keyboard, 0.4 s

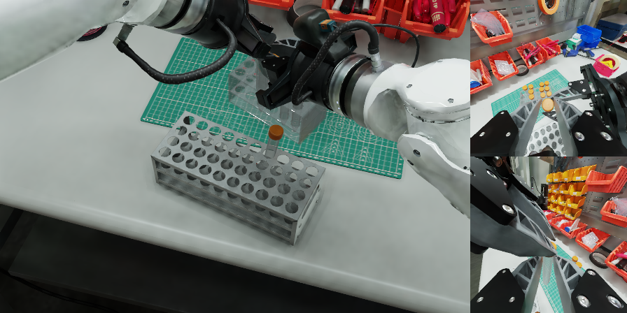R 37 529 560, -59 35 72, 75 -7 65, 15. L 32 494 559, 57 69 45, 62 1 -79, 20. Camera 765, 0 80 60, 100 0 0

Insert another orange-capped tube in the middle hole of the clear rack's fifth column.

R> r1 z12 L> f1 s1 x6
